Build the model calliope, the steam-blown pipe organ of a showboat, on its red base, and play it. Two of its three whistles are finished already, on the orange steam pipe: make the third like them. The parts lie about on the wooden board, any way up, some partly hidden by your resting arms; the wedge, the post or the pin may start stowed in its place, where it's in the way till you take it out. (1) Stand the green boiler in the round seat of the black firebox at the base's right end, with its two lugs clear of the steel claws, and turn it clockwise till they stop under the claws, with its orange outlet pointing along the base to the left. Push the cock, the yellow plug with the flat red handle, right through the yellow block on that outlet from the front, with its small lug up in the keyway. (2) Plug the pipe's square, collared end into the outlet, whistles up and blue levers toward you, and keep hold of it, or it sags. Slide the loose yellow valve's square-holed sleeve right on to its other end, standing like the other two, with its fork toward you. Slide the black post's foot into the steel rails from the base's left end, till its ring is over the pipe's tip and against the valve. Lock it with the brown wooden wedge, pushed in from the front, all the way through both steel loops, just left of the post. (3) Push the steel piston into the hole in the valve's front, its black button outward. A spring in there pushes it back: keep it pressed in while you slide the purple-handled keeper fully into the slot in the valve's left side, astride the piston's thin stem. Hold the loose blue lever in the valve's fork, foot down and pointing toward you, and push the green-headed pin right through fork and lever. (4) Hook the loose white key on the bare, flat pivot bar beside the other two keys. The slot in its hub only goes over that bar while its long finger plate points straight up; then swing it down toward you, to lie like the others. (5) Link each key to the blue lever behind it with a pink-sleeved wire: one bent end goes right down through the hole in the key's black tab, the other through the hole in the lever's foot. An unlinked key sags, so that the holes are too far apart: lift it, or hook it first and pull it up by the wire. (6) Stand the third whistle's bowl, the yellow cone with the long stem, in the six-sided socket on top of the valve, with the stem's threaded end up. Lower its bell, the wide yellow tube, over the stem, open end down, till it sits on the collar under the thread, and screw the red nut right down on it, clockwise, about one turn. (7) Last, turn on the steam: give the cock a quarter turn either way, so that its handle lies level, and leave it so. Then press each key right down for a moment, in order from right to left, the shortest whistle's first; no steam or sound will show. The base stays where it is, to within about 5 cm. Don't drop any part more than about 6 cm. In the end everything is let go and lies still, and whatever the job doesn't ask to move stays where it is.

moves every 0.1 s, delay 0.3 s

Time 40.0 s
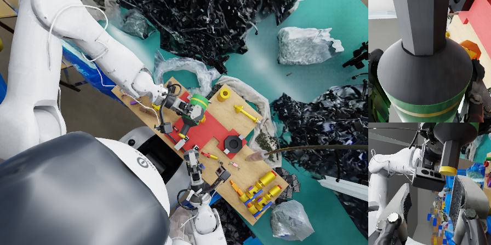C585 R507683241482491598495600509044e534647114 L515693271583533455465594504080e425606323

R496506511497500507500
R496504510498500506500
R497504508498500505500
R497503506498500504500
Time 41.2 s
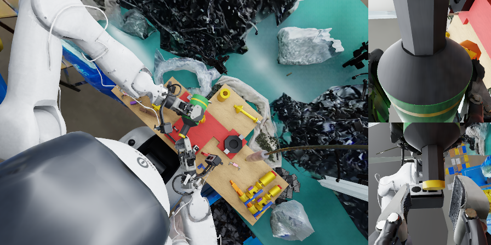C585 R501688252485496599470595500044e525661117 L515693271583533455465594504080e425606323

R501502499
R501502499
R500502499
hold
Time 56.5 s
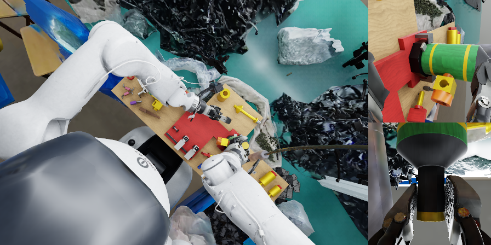C585 R560692246553578533445502583029e552578189 L546710272587538469526411463099e459615305

R500502499
R500502498
R500502498
R500502498
R500502498
R500502498
R500502498
R500502498
R500502498
R500502498
R500501498499509500490
R501501499500517500490
R500502499500519500490
R500502499500519500490
R499502499500519500490
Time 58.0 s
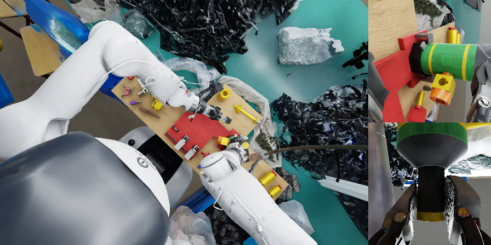C585 R561692246556577529452502588029e552579192 L546710272587538469526411463099e459615305

R499502498500519501490
R499502498500519501490
R499502499499519501490
R499502499499519500490
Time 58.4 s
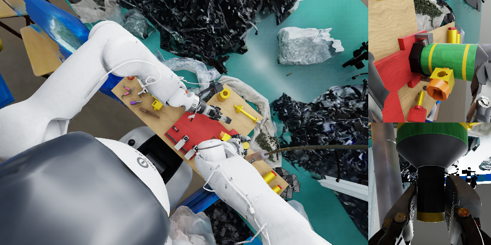C585 R561692246563577512479502598029e550581200 L546710272587538469526411463099e459615305

R499502498500519500490
R498502499500511500490
R498501500500504501490
hold
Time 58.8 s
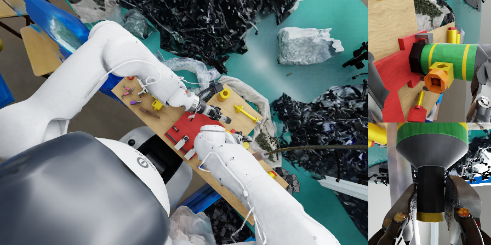C585 R561693245563577494506503600030e547582206 L546710272587538469526411463099e459615305

hold
hold
hold
hold
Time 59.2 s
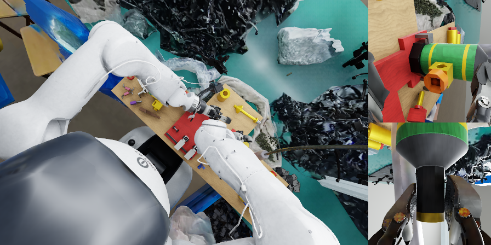C585 R561693245563577490513503599030e546583207 L546710272587538469526411463099e459615305

hold
R500501500500500500514
R500500500500500500514
R500500500500500500512
hold
R502499500e496497502
R502499501e496497502
R502498500
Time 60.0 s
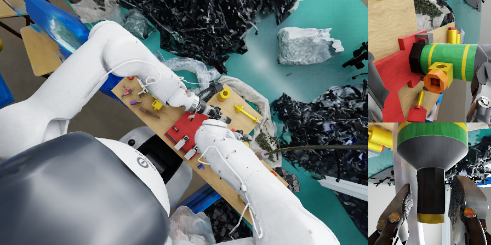C585 R561693245562578490513502599042e546583207 L546710272587538469526411463099e459615305

hold
hold
hold
hold
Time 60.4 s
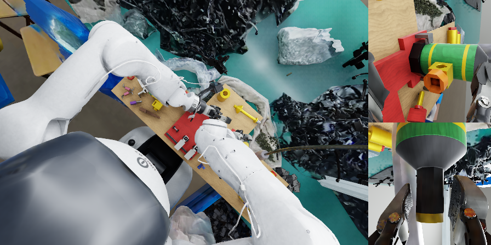C585 R561693245562578490513502599042e545582208 L546710272587538469526411463099e459615305

R496493500 L500500500500500500460
R490486500 L500500500500500500460
R488483503501494501500 L500500500500500500460
R490483503503489503500 L500500500500500500460
R496488502504486504500 L500500500500500500472
R500492501504483505500e512491466 L500500500500500500486
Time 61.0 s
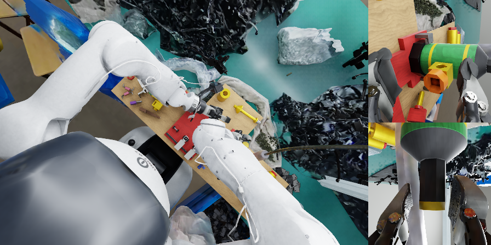C585 R559689245562578490512503599042e545580206 L546710272587538469526411463062e459615305

R501494499504482506500
R502494498504483506500
R501494498504485506500
R500494498504488506500
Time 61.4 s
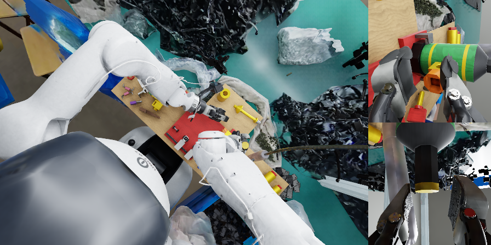C585 R557685246558581508490497599042e548576195 L546710272587538469526411463028e459615305

R495492496504501508500
R492489494503512510500
R490487497503515511500
R490486498503515511500e491488491
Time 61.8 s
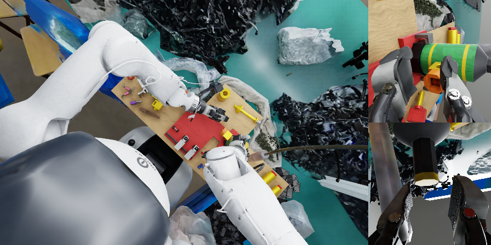C585 R557683245547585522473490596042e553576179 L546710272587538469526411463028e459615305

R489488497502515511500e490488491
R490488495502515511500
R488490495502515512500
R487490495502515512500
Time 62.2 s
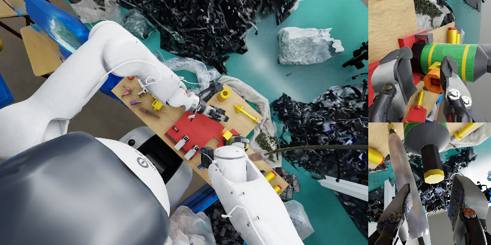C585 R552679243536592516495485599042e552573174 L546710272587538469526411463028e459615305

R487492494501515512500
R486493493501515513500
R486494493501514513500
R486495493501514513500
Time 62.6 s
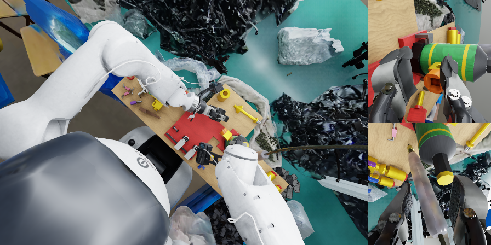C585 R546675240522597510519485597042e550571169 L546710272587538469526411463028e459615305

R486497493501514514500
R487498492502513514500
R488499492502513515500
R486500492501513515500
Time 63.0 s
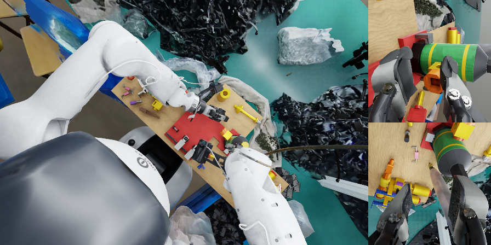C585 R540673236505600508541491591042e550571164 L546710272587538469526411463028e459615305

R487502492501513515500
R488503492501512515500
R489504492501512516500
R489504493501512516500
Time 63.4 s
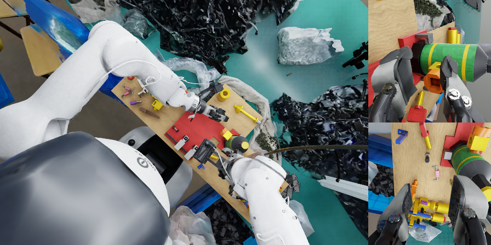C585 R534673233485598511558500581042e551575157 L546710272587538469526411463028e459615305

R491505494502513515500
R492505494502513515500e508527476
R492506494501513516500e507529476 L497493502500503501500
R493506495501513516500 L493487504500506501500
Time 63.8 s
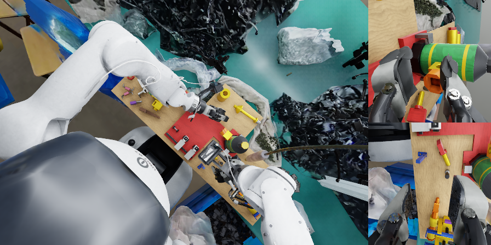C585 R530675230467593516570513570042e554581149 L546710272587538469526411463028e459614305

R495507497501512515500 L488477510501508500500
R496507498501512515500 L482472511502511500500
R498504498501508510500 L487479509501508499500
R499504499501507508500 L484482509502508498500e481487513
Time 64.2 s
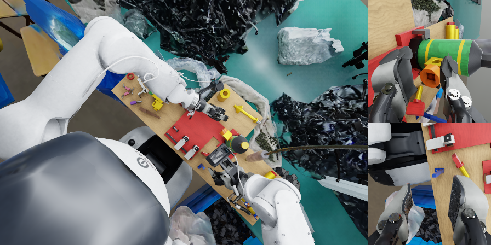C585 R526677228451583525577528557042e556591140 L544707273585539463524411461028e458611306

R498503500501508508500 L476481507503511498500e474486516
R498505499500509510500 L475475512503510498500
R499503500500506506500 L485482507501506498500
R500503500501506506500e499517490 L480488505502507497500e477495512
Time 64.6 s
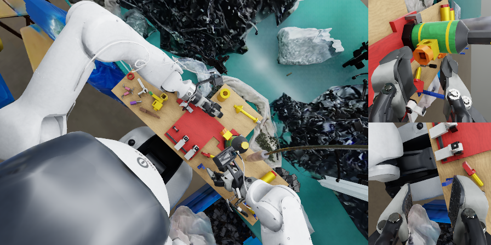C585 R525679227443575533578539548042e556598135 L537699276579539452517412456028e451604310

R499503501501507508500e498521487 L469490503504510496500e469497516
R498505501501509510500 L467487507504509495500
R500503501501506506500 L481490504502505497500
R500503501500506507500 L478497502503505496500e473505512
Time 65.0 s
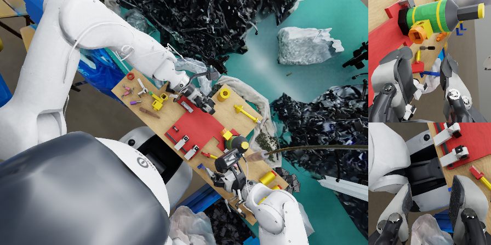C585 R524680227439569539578547541042e556603131 L527692278573538444507413450028e443599315

R500503502500508509500 L468499498504509493500e464510515
R499505501500509509500 L468499500503508493500
R499506501501510510500 L469502496505508491500
R499506502501511512500 L466507494507509489500e467517510
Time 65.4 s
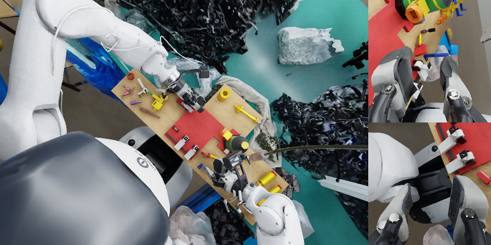C585 R524682227435561545576555534042e555608128 L516690279569537438495417445028e432599320

R500505501500509509500 L475507495504506493500e472516508
R499505502500509510500 L482506493504505491500
R498506504500512513500 L480508488508508487500
R497508505500514515500 L483510485510507487500
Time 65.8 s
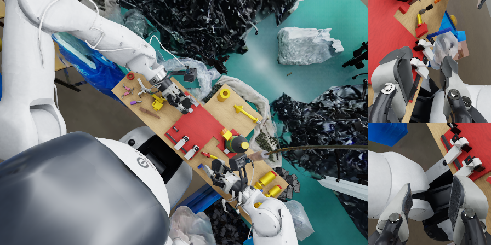C585 R523684228434551555571566524042e554610127 L503691278565534432477423440028e420603324

R496508505500513514500 L490507484512505488500
R496507506500513514500 L496504482513504488500e499499500
R496507508500514515500 L500502482514504489500e506494499
R497507503500507507500 L503502481516504492500
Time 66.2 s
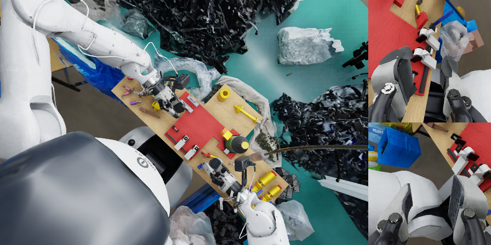C585 R522686230436539567562578514042e554612126 L496695273563533430459438434028e412609325

R499507498500500498500 L508501480517502493500
R503507495501496491500 L512500478518501495500
R505508493501495488500 L514500477519500496500
R509510486502494485500 L516501476519500499500e531484493
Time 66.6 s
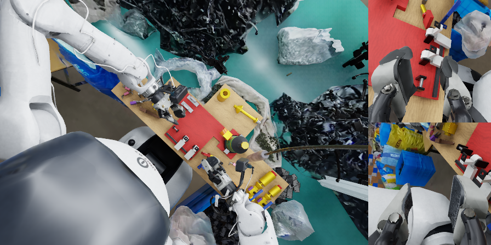C585 R521688232441530575552585507042e554616125 L497697267565539435448461424028e414607325

R512512481503494483500 L517502474518500502500e539485490
R515513475502493483500 L519505473518500505500
R518512472502493483500 L520508473517499507500
R522510470501493483500 L519510473515500509500
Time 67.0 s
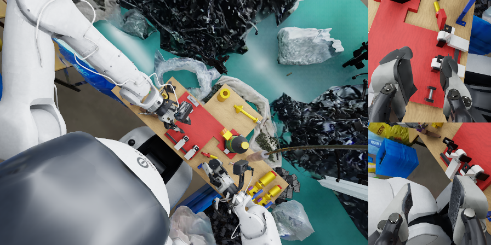C585 R524692228442539572566573513042e554612126 L503699260568554450449485415028e422603323

R523508470501493483500 L519512473513501511500
R516505480501496489500 L514507482508501507500
R517502480500496490500 L514509483507500507500
R521502475500494487500 L514516483509499512500
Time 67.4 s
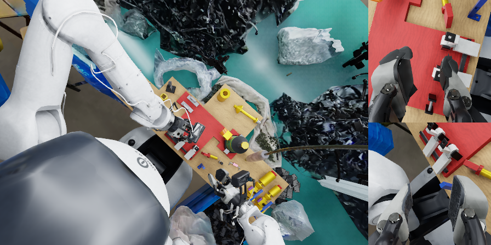C585 R530696217446551567580555524042e552602128 L511704251560573466452499412028e440600316

R519502480500495489500 L514511482507500509500e533498473
R519500480499495490500 L515512484506500509500e530499472
R523498476499493487500 L515518484507500513500
R522498480499495489500 L514513484505501509500
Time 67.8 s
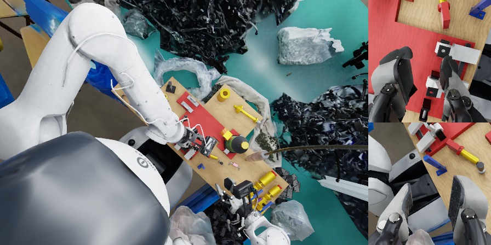C585 R537697208450559563586541530042e549595127 L516709244549584476452503412028e454601307

R522495482499494490500 L512512486503500508500
R525493479498492488500e493481506 L509515488503500510500
R523494483498494489500e495481509 L509511489502500507500
R524493484498493490500 L507507492502500505500
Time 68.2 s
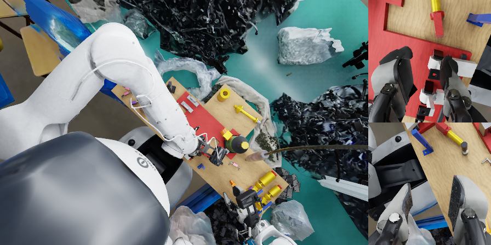C585 R545696200454567559588528538042e546589127 L520715239536592483451503413028e465602296

R527490483498491489500 L505507493501500505500
R526490487498493490500 L505506494500500504500
R525489489498493490500e498485512 L503503497
R525489489498491490500e500483517
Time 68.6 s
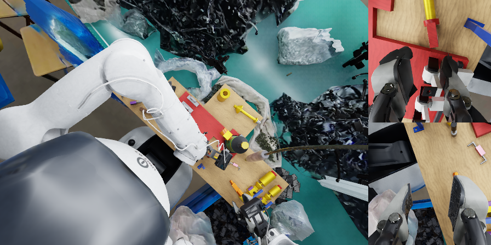C585 R554693193458574552587516547042e544583129 L523719235526596486451501413028e470605290

R525490488497492491500
R515495494498496495500
R512496495498496496500
R511495494498495496500e502489517
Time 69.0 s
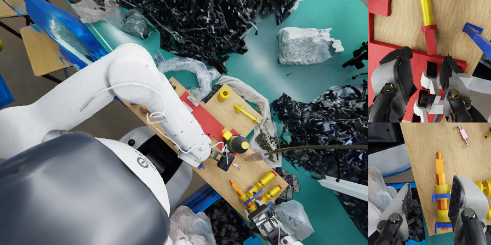C585 R564688189463581546582505556042e542578132 L524720234523596486451499413028e472606288

R512494494499495496500e503486521
R509497492498496497500
R508499494498497497500
R507498496499497497500
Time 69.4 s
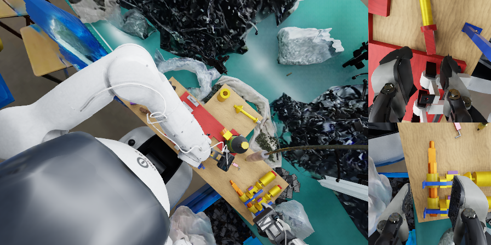C585 R568686187466584542579501561042e542576135 L524720234523596486451499413028e472606288

R506498496499498498500e502493514
R506497497499498498500e502491516
R505499495498498498500
R505499496499498498500
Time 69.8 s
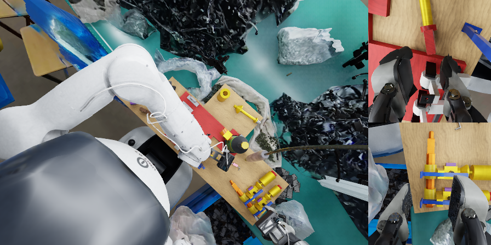C585 R571685185467586539576499565042e542574138 L524720234523596486451499413028e472606288

R503499498
R502499499e501498505
Re501498505
hold
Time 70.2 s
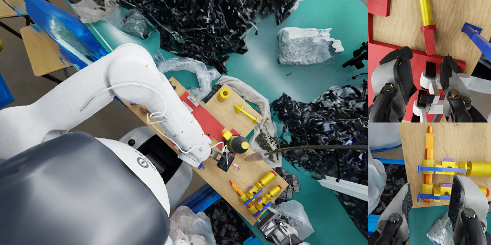C585 R573685184468587538575499567042e542572142 L524720234523596486451499413028e472606288

hold
hold
L503506496501499500500
L505511494
